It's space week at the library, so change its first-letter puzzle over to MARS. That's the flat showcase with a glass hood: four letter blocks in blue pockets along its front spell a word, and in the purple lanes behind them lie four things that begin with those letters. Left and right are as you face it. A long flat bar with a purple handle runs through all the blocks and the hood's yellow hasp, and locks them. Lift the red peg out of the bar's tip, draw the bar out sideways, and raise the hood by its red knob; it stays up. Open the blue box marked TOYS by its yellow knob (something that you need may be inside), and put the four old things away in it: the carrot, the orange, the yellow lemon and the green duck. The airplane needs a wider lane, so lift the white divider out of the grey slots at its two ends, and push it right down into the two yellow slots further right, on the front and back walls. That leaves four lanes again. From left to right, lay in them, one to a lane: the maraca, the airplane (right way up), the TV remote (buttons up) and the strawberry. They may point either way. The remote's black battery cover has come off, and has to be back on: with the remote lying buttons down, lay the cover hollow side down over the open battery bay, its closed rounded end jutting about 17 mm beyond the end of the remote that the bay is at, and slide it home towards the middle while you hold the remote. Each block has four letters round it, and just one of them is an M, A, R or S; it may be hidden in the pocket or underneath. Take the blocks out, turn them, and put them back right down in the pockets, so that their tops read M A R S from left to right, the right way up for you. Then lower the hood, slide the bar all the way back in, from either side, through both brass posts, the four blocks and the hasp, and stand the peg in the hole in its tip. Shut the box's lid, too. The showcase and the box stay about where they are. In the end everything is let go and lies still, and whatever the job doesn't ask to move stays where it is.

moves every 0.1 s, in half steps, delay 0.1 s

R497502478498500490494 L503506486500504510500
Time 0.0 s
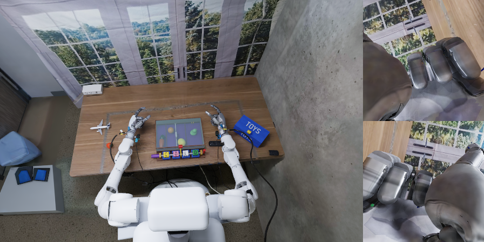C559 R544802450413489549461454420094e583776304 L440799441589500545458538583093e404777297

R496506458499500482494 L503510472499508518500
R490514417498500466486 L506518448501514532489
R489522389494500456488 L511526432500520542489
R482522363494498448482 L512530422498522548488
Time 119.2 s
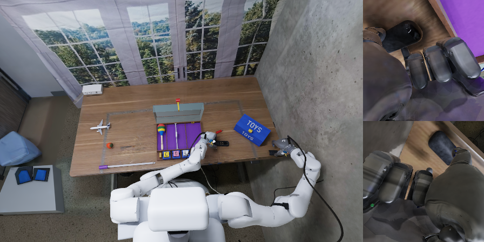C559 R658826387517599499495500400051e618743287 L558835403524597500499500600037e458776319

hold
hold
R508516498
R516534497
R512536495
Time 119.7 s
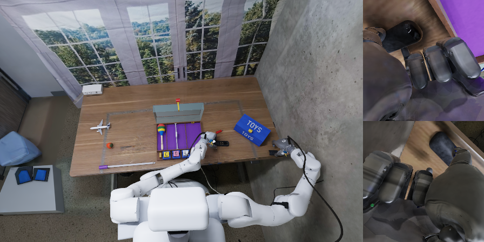C559 R659828387517599499495500400051e618743288 L558835403524597500499500600037e458776319

R504526500
R500520502
R498522500
R498514500500500500460
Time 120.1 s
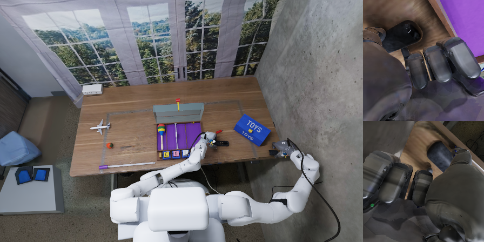C559 R661834386517599499495500400051e617744291 L558835403524597500499500600037e458776319

R498506502500500500460
R498504500500500500471
R498504500500500500472
R498504500500500500472
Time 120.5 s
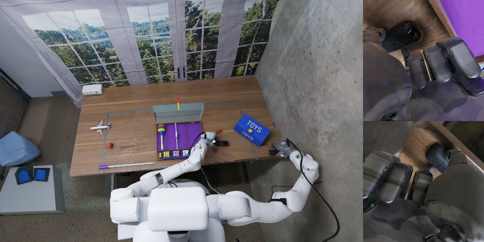C559 R661834386517599499495500400031e617744292 L558835403524597500499500600037e458776319

R498504500
R498504498
R498504498
R498504498
R498502498
R498502498
R498502498
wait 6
R500478498
R500456498
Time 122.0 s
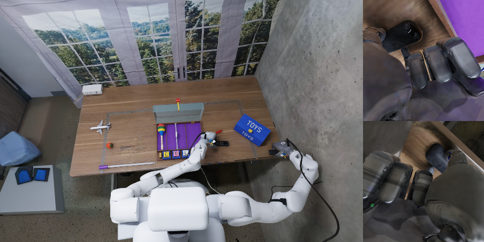C559 R660834386517599498495499400031e617744290 L558835403524597500499500600037e458776319

R492436498
R484428495
R455442478502498500490
R430458465
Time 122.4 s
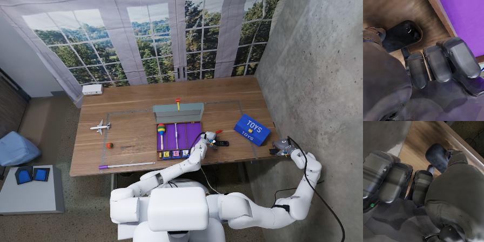C559 R656824384516599498495499400031e618744282 L558835403524597500499500600037e458776319

R399470477
R380476497502498502490
R365482520504496504490e480524455
R366486532
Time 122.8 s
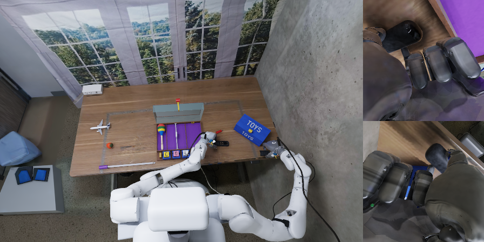C559 R636820381515599497495498400031e615749267 L558835403524597500499500600037e458776319

R362494536502498504490
R360496542502498506490
R363498558504496504490
R369504568504496502490
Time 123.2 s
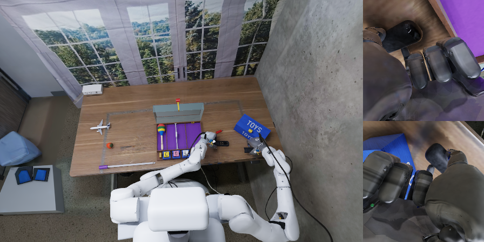C559 R610821386513599496495497400031e611755266 L558835403524597500499500600037e458776319

R382516579504496504490
R394522587504496504490
R424518577
R443510561
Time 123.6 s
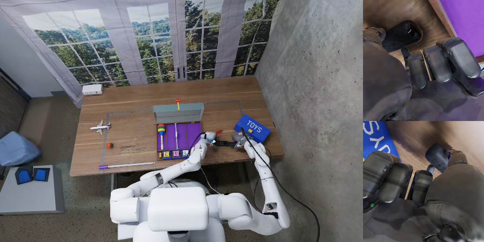C559 R589827399512599497497497400031e607761276 L558835403524597500499500600036e458776319

R474498539
R493492522
R505490512
R506492508
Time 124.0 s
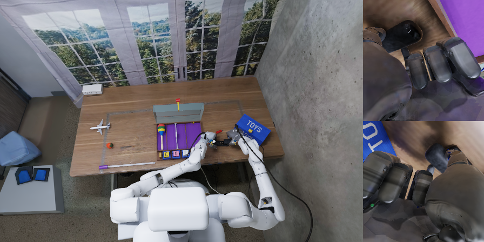C559 R583828404511599497498497400031e605764282 L558835403524597500499500600036e458776319

R506492508
R506492508
R504492508
R504494504
R504496502
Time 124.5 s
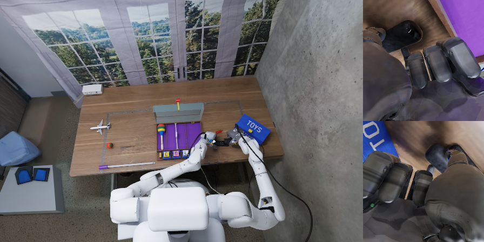C559 R583827405511599498497498400031e605764283 L558835403524597500499500600036e458776319

hold
hold
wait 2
R488510489
R479518481498500502490
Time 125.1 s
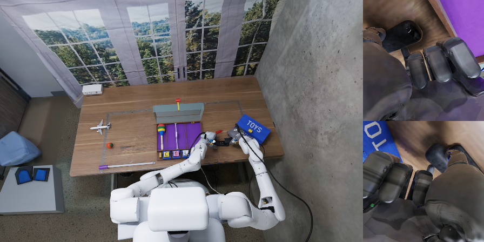C559 R584827405512599498497499400031e605764282 L558835403524597500499500600036e458776319

R479526481
R487526487
R494524494
R498522496
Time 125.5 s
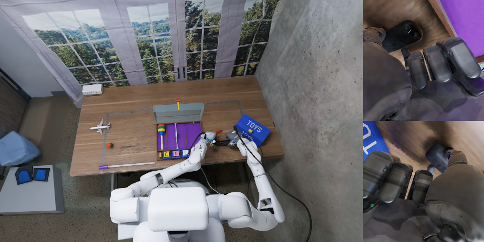C559 R581831403511599498497498400031e604765281 L558835403524597500499500600036e458776319

R498516496
R496508498
R496506498500500500525
R498506498500500500525
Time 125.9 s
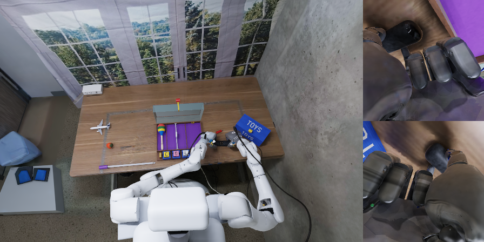C559 R581832403511599498497498400031e604765281 L558835403524597500499500600036e458776319

R498506498500500500519
R496506498
R498504498
hold
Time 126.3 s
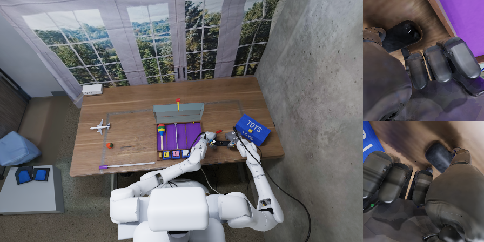C559 R581833403511599498497498400050e604765281 L558835403524597500499500600036e458776319

hold
R522504501500500496500
R542510502502500492500
R558512501502500490500
R558512499502498490500
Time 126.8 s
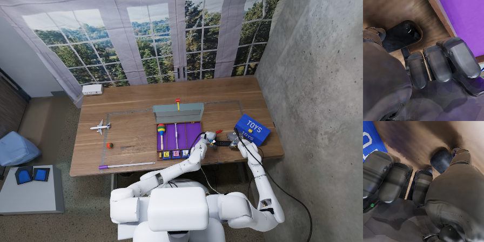C559 R585834403513599499498499400050e604764280 L558835403524597500499500600036e458776319

R542512498500500492460
R526512493496502496460
R508506494498502498486
hold
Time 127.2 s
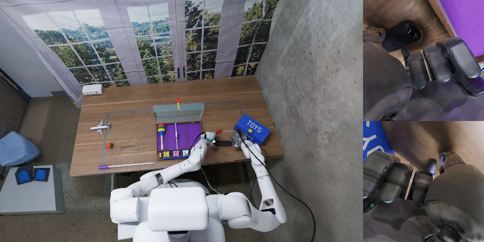C559 R592836403517599499498500400010e606763280 L558835403524597500499500600036e458776319

hold
hold
R490498500
R482498501
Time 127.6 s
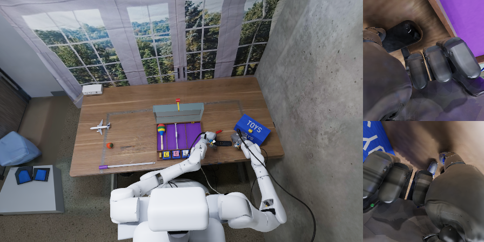C559 R592836403517598500498500400010e606763280 L558835403524597500499500600036e458776319

R476500501
R476498503
R474496503
R476496503
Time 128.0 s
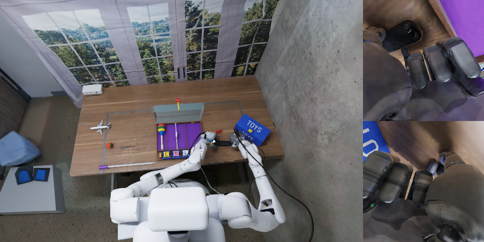C559 R587836403518598499498500400010e605764280 L558835403524597500499500600036e458776319

R476496503
R476496503
R482496503
R484496503e504496504
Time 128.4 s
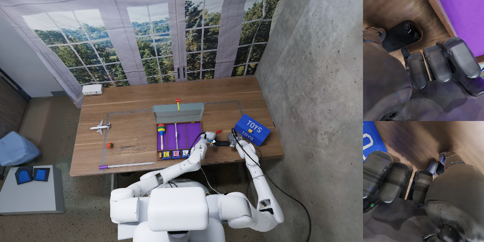C559 R585835403518598499497500400010e604765280 L558835403524597500499500600036e458776319

R498478504
R504460504
R497446524
R492446540
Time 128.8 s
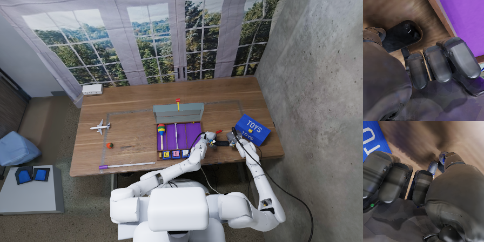C559 R584831403517599499498499400010e605764281 L558835403524597500499500600036e458776319

R482446551
R480448551
R488466534
R497484518
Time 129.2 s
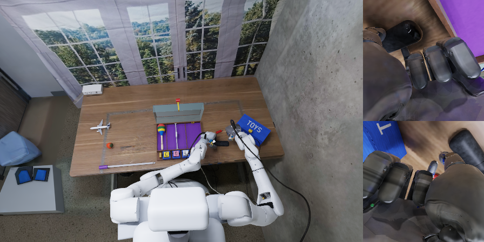C559 R581822411517598499498500400010e605764288 L558835403524597500499500600036e458776319

R502498504
hold
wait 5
R498484494498498510500 L500478500
R495468488497496520500 L500454500
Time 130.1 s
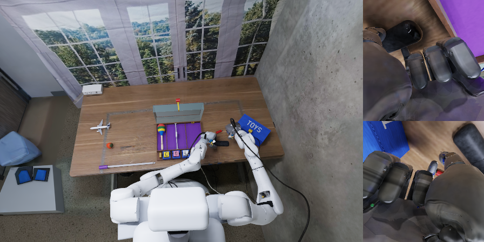C559 R580821412516599499498499400010e605763289 L558834402523597499499501600036e457776319

R501438482499496532510 L496432504504498490490
R497422472498494542510 L496414506509498478490
R503406468498494548513 L478418495510494460490
R504402466498494554510 L467420484508492446490
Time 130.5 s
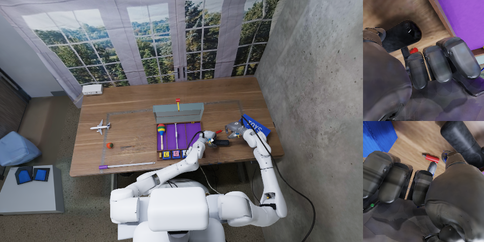C559 R575805406483598496505497400022e608760287 L556823400536593501499499600036e449780314

R504400466497494556513 L455426478509490442490
R500402466497494556510 L453424480509490440490
R494404466497494556513 L449424482509490438490
R487404467497494556510e506492496 L445426485509488440490
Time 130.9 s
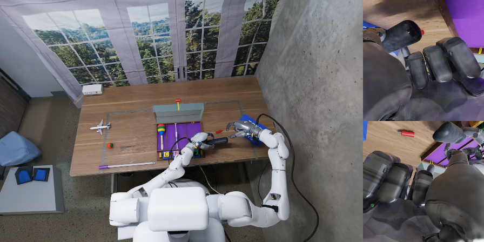C559 R573787399449586492512498401036e609759286 L550811394567574505495498600036e437786298

R473412467496494554512e507494488 L443430483509486442490
R464426460494492548509 L445432481509488442490
R446452463496494538508 L445436481509488442490
R433470471499496528505 L445440483509488444490
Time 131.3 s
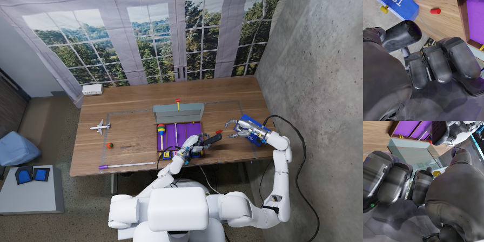C559 R566768392421560487517501402050e609759283 L540797389591538513487497599036e429788282

R413498474499496516500e492510464 L449444482506490446490
R399518477500498506500e492508464 L453446482506490448490
R409530476 L463458486506492460490
R425520479 L474466491505494470490
